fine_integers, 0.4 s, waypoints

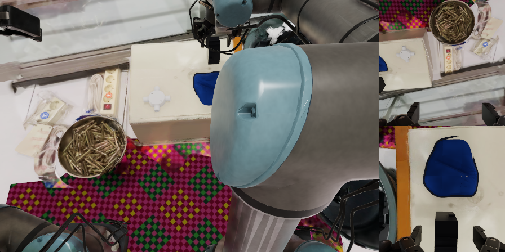R 617 -71 298, 0 0 -100, -7 100 0, 75. L 378 305 600, 46 1 -89, 0 100 1, 88. Camera 75 -11 949, 37 2 -93, 3 -100 -1
61659,-7147,29818,-1177,31389,34,7524,37835,30501,60001,93,26648,127,8751

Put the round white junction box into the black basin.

53713,4031,27321,-7113,30591,-36,7575,37835,30502,60001,93,26648,127,8754
